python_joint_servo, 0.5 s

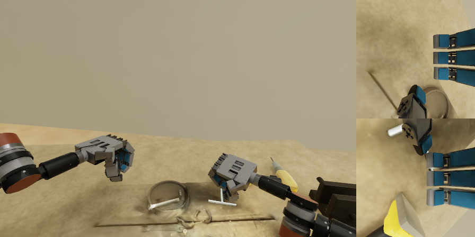R joints 150 -79 21 62 -3 -1 -140, 678 -192 14, 24 -17 -96, -95 -23 -20, 2, tips -97 -77 126, -81 -84 114, -57 -100 110, -32 -115 105. L joints -159 -58 -35 96 -29 -39 143, 635 214 129, 0 1 -100, 100 4 0, 30, tips -101 67 135, -96 110 132, -68 123 129, -40 134 121. Torso joints 514. Base. Camera 113 0 547, 94 0 -35, 0 -100 0
right.servo_j([2.617, -1.375, 0.369, 1.078, -0.060, -0.023, -2.448])
right.gripper.move(0.002)
right.move_thumb(-0.097, -0.077, 0.126)
right.move_index(-0.081, -0.084, 0.114)
right.move_middle(-0.057, -0.100, 0.110)
right.move_ring(-0.032, -0.115, 0.105)
left.servo_j([-2.770, -1.010, -0.609, 1.676, -0.507, -0.688, 2.490])
left.gripper.move(0.030)
left.move_thumb(-0.101, 0.067, 0.135)
left.move_index(-0.096, 0.110, 0.132)
left.move_middle(-0.068, 0.123, 0.129)
left.move_ring(-0.040, 0.134, 0.121)
torso.move(0.514)
base.move(0.000, 0.000, 0.000)

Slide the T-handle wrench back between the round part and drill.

right.servo_j([2.631, -1.399, 0.365, 1.029, -0.051, -0.001, -2.452])
right.gripper.move(0.005)
right.move_index(-0.081, -0.083, 0.113)
right.move_middle(-0.056, -0.099, 0.109)
right.move_ring(-0.031, -0.114, 0.104)
left.gripper.move(0.032)
left.move_thumb(-0.100, 0.067, 0.134)
left.move_index(-0.095, 0.109, 0.132)
left.move_ring(-0.039, 0.134, 0.121)
